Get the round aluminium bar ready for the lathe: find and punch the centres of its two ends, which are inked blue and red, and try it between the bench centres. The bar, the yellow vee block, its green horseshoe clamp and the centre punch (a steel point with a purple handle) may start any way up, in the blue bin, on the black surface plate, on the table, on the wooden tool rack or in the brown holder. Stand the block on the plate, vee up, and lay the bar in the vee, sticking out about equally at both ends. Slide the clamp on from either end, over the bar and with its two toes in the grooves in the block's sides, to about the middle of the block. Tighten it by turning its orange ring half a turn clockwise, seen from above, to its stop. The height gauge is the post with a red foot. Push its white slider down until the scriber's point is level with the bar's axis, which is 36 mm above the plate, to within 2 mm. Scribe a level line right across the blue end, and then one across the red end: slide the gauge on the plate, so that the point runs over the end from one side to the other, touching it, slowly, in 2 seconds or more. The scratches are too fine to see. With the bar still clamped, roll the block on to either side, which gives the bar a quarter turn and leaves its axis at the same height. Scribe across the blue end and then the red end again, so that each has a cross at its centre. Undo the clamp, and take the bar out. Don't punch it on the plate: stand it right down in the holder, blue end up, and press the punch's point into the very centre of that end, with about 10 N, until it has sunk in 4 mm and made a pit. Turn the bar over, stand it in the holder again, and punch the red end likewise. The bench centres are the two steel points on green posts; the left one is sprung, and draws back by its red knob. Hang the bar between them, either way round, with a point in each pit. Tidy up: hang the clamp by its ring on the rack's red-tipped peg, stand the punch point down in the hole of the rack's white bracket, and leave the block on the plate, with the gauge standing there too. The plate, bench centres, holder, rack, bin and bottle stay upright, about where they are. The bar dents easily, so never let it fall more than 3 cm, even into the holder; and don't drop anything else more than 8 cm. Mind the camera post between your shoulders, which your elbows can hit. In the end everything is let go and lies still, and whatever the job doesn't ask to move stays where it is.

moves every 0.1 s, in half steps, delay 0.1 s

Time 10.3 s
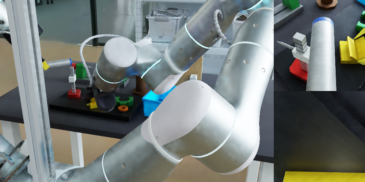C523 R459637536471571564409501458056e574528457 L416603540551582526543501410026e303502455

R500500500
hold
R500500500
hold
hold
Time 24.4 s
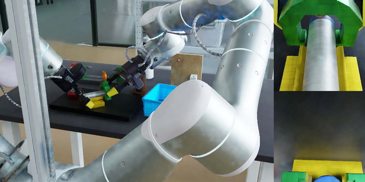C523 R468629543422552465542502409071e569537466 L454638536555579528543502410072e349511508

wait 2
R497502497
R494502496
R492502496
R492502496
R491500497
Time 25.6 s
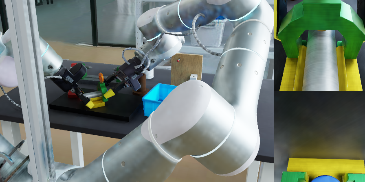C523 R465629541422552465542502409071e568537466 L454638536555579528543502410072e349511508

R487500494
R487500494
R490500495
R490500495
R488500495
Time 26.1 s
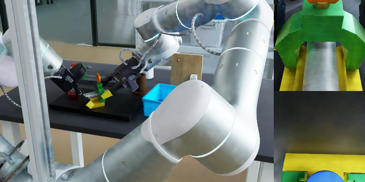C523 R463629540422552465542502409071e567537466 L454638536555579528543502410072e349511508

R487500494
R490500495
R490500495
R490500495
R487500494
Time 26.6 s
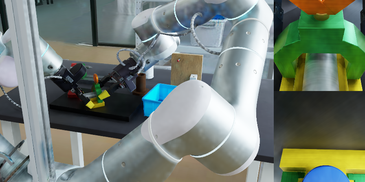C523 R461629539422552465542502409071e567536466 L454638536555579528543502410072e349511508

R490500495
R490500495
R490500495
R492500496
R497500497
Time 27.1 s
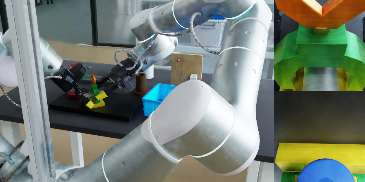C523 R458630537422552465542502409071e566536466 L454638536555579528543502410072e349511508

hold
hold
R500500500500500500514 L500500500500500500514
R500500500500500500514 L500500500500500500513
R500500500500500500511 L500500500500500500511
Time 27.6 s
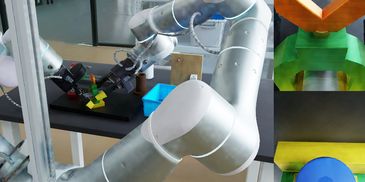C523 R458630537422552465542502409077e566536467 L454638536555579528543502410077e349511508

hold
hold
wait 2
R513492506
R525484511
R534478521
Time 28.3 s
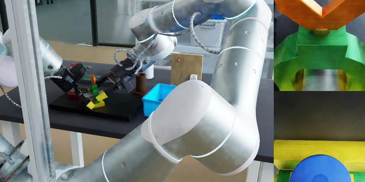C523 R459629536422552464543501410083e566536466 L454638536555579528543502410083e349511507

R541474531
R564460534 L490484495
R583450534 L477468488
R597442532502506499500 L471454488
R602442524502506499500 L471454488
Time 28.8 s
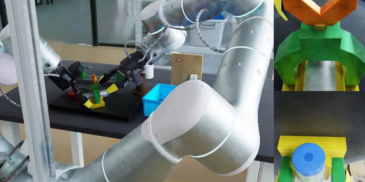C523 R470621538423551462544500410083e571534462 L451635535554580527542502409083e344509504

R600442512 L479436492482478502460
R599442508504504501500 L485420494464456505460
R588448507504504501500 L505402496465450503460
R578456508504506501500 L510410499468452506479
R559468508 L511432503471452507491
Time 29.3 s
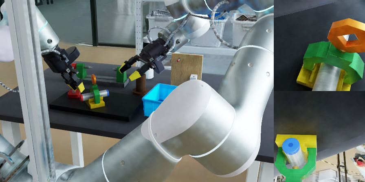C523 R490609538423551463543501410083e580529454 L446622533541589520569484430035e331500489

R547476508 L512444511473448509500
R528486508 L510462511475448512500
R516494510 L510468511477448514500
R511496509 L514470512480446515500
R509498508 L517468513480446517500
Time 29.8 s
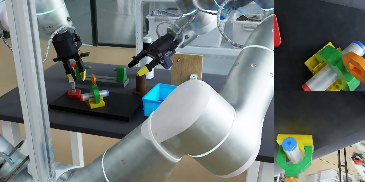C523 R496605538422551464542501409083e583528450 L447613532523597510596480479030e335493479

R509498508 L532462521483446518500
R509498508 L543456528485444518500
R509498508 L555486533489444518500
R506498504 L558518536490444522500
L534542521494470515500
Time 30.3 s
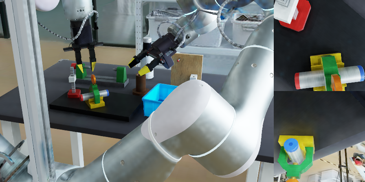C523 R497605538422552465542502409083e584528450 L455607536503600500593497536030e351490480

L514540512502496506500
L497534503
L494530502
L496524499
L496518499
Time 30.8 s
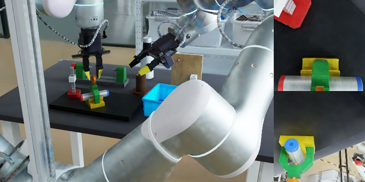C523 R498605538422552465542502409083e584528450 L459615539499600500591501542030e363491483

L496510499
L497506499
L497502499498500501470
L498502501498500501470
L498502501500500500484
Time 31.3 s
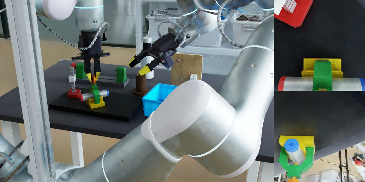C523 R498605538422552465542502409083e584528450 L458617538498600499591502542012e363491484

L500500500500500500494
L500500500500500500494
L500500500500500500494
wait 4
L500500500500540500494
L500504500500582500494
L500504500499590498494
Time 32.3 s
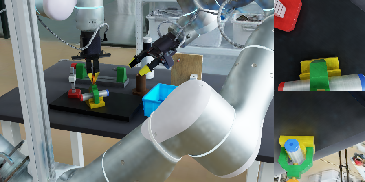C523 R498605538422552465542502409083e584528450 L458617539498600500598502521007e362492485

L498504501497590499494
L497504499498590501494
L497504499498590501494
L497504499500590500494
L496504499500592500494
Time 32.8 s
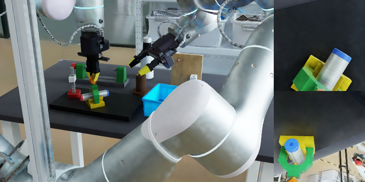C523 R498605538422552465542502409083e584528450 L459617539499600501577502437007e357496491

L496504499498592501494
L496504499498590501494
L496504499500590500494
L496504499500590500494
L496504499498590501494
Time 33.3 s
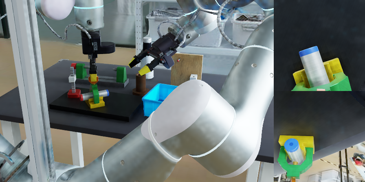C523 R498605538422552465542502409083e584528450 L459617538500600502498502400007e353500496

L496504499499590503494
L496504499500590500494
L496504501500592500494
L494504500500590500494
L496504499500590500494
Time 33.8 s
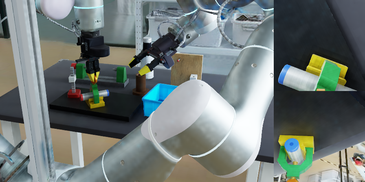C523 R498605538422552465542502409083e584528450 L459617538502600502421502439007e349503500

L496504501500560500494
L496502501499532503494
L496502499499528503494
L498504501500526500494
L498504501500514500494
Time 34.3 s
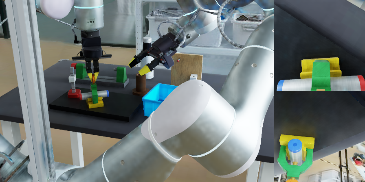C523 R498605538422552465542502409083e584528450 L459616538502600501402502482007e347505502

L496504499
L496504499
L496504499
L500500500
hold
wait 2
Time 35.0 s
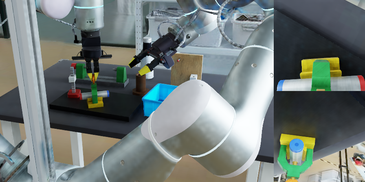C523 R498605538422552465542502409083e584528450 L459616538502600501401502486007e347506502

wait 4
L500500500500500500522
L500500500500500500522
L500500500500500500516
hold
hold
hold
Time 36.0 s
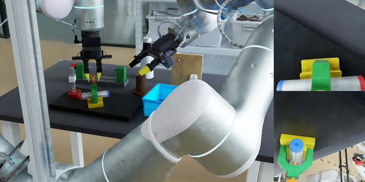C523 R498605538422552465542502409083e584528450 L459617538501600500401501486027e347506502

hold
L500484500
L500468500
L503454503
L506450504
R489500504508496506462 L475444527503466497500
R479498507516494512462 L445436551503432497500
